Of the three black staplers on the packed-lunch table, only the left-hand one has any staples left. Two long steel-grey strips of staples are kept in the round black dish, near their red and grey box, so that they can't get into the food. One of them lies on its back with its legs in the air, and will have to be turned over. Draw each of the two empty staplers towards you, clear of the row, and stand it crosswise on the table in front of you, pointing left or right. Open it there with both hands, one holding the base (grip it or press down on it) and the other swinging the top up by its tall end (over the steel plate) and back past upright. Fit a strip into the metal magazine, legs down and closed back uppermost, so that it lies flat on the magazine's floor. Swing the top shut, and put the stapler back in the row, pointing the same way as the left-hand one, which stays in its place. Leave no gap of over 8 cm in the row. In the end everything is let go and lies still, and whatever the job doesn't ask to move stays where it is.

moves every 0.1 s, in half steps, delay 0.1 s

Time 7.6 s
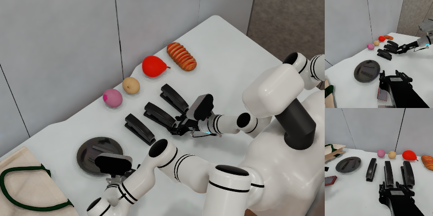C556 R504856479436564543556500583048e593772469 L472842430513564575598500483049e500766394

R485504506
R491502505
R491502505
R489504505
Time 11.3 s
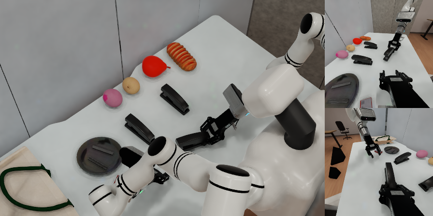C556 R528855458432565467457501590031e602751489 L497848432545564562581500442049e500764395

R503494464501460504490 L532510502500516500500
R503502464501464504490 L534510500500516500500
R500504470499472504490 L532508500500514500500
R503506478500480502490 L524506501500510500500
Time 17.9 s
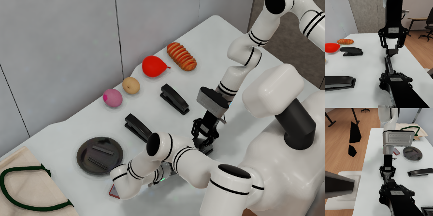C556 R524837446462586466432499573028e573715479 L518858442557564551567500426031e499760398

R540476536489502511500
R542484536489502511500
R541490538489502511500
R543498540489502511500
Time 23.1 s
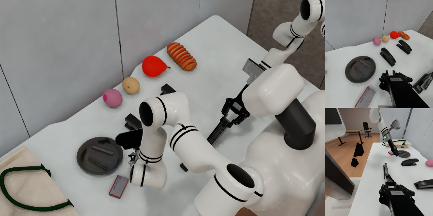C556 R547840467443565449433500574028e602738493 L478847446489576564596491528024e497733407

L452496512494462499500
L452496514494464499500
L452494514494464501500
L454494514494464499500
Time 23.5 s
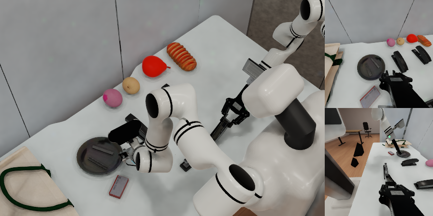C556 R547840467443565449433500574028e602738493 L467846448472579554584493554024e501729410

L456496514494464499500
L454496514494462499500
L458498513494464499500
L458508511492464499500
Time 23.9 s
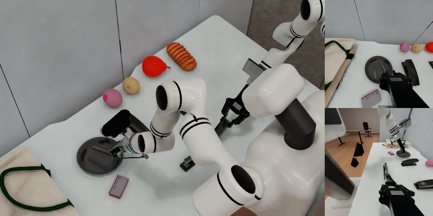C556 R547840467443565449433500574028e602738493 L457846450459582541565495576024e507728413

L466516510492466499500
L487514508496480499500
L497518506496488499500
L492520503496486499500
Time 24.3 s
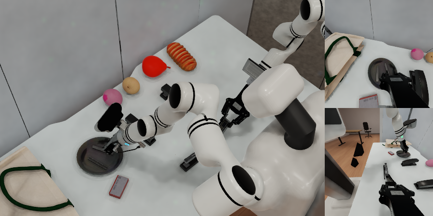C556 R547840467443565449433500574028e602738493 L451848452453583529550498587024e514733414

L494522503498486500500
L499522496496488499500
L500518498496492499500
L500514500498494500500
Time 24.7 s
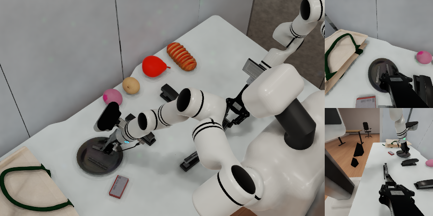C556 R547840467443565449433500574028e602738493 L449851453450583524542499591024e517740414

L498514498498494500500
L496514497496492497500
L498514500498492498500
L498510498
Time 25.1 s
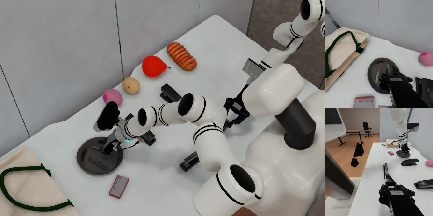C556 R547840467443565449433500574028e602738493 L448853454450584521537499593024e518744413

L503506494
hold
hold
hold
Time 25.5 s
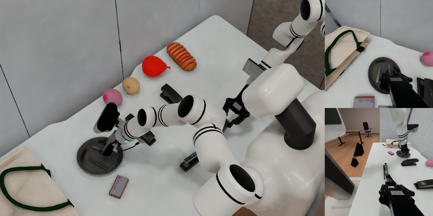C556 R547840467443565449433500574028e602738493 L448854453450584520536500593024e518745413

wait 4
L500502502
L498504502
L496510499
L496514499
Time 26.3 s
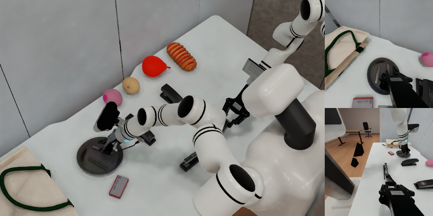C556 R547840467443565449433500574028e602738493 L448854454450584521536499593024e518746412

L496516499
L498518498498498502500
L499514496
L507516495
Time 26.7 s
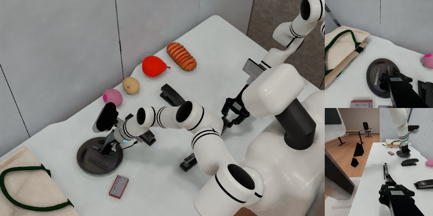C556 R547840467443565449433500574028e602738493 L447856455449584520536500593024e517750411

L501510494
L500506498e488498498
L500504498e488496498
L500500500
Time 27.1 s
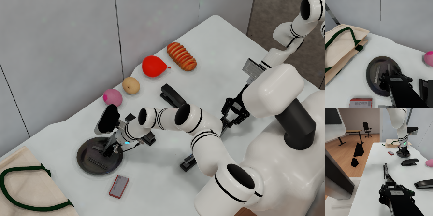C556 R547840467443565449433500574028e602738493 L448858454449584519536500593024e516751410

L500500500
hold
hold
L500500500500500500476
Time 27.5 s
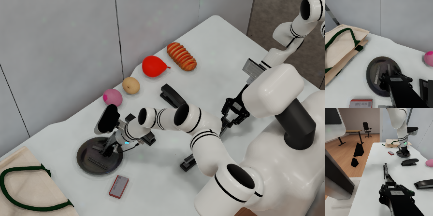C556 R547840467443565449433500574028e602738493 L447858454449584519536500593024e516750410

L500500500500500500476
L500500500500500500489
L500500500500500500492
L500500500500500500492
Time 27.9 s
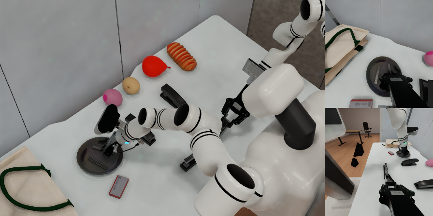C556 R547840467443565449433500574028e602738493 L447858454449584519536500593009e516749411

L500500500500500500492
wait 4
L502488498500504500492
L504478497500508500492
L506458501500514500492
L510442503500522500492
L519450507502528502492
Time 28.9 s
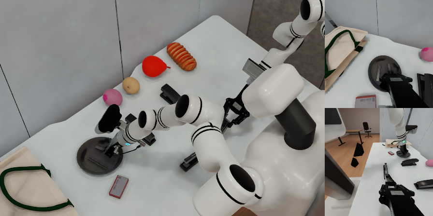C556 R547840467443565449433500574028e602738493 L451853451453585523546502589009e516740413

L529464508502532502492
L540480503498536500492
L538482503498536500492
L540484501500534500492
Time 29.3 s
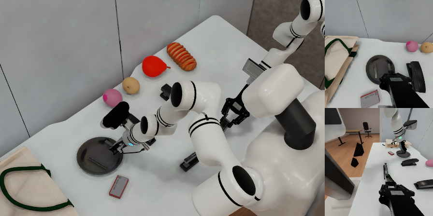C556 R547840467443565449433500574028e602738493 L459848452460586533568503573009e513729414

L542486500500534500492
L544488500498536500492
L544488500498536500492
L544488500498536500492
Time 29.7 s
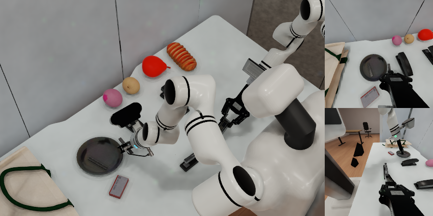C556 R547840467443565449433500574028e602738493 L470847451471586541585504553008e509724413

L544488500498536500492
L544488500498536500492
L547490498498536500492
L547490498498536500492
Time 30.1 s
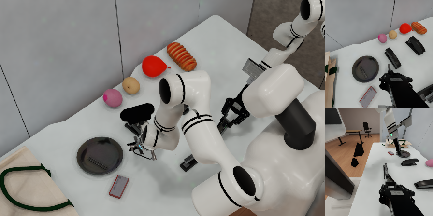C556 R547840467443565449433500574028e602738493 L480845450483587546596504527008e506721412

L547490498498538500492
L544490500498538500492
L545490498498536500492
L545492494498534500492
